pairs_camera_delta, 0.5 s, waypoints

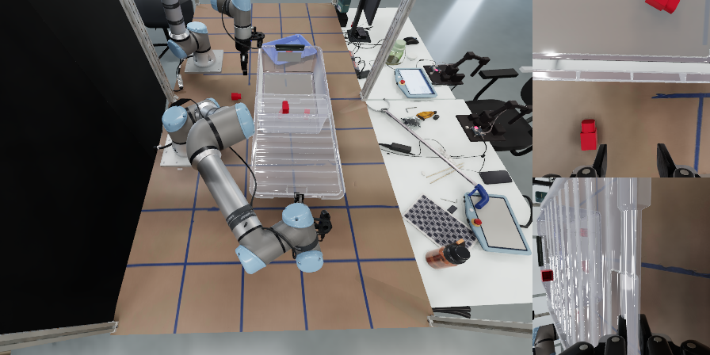R 121 74 893, 2 -52 86, -1 86 52, 13. L -108 -552 1171, -1 55 84, 1 84 -55, 46. Camera 995, 0 -49 -87

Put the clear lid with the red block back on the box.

R: position x=+0 y=+0 z=+0 rotation rx=-0.1 ry=+0.0 rz=+0.0 grip=-13 | L: position x=+125 y=+95 z=-39 rotation rx=-6.1 ry=+1.0 rz=+1.0 grip=-10
